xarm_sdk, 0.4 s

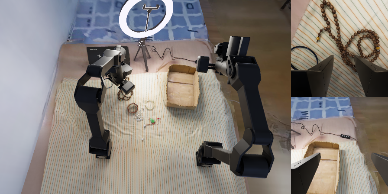R 352 -232 269, 73 -2 -69, 0 -100 2, 86. L 340 202 43, 2 -1 -100, -63 -77 0, 35. Camera -138 40 831, 47 2 -88, 7 -100 2
right.set_servo_cartesian([352.4, -231.8, 269.4, 178.0, -46.6, 1.4])
right.set_gripper_position(850)
left.set_servo_cartesian([339.5, 202.2, 42.9, -179.8, -1.1, -39.4])
left.set_gripper_position(347)

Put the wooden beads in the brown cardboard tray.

right.set_servo_cartesian([340.1, -255.3, 269.3, 177.7, -46.6, -2.4])
left.set_servo_cartesian([345.9, 196.6, 20.3, -180.1, -0.8, -39.8])
left.set_gripper_position(350)
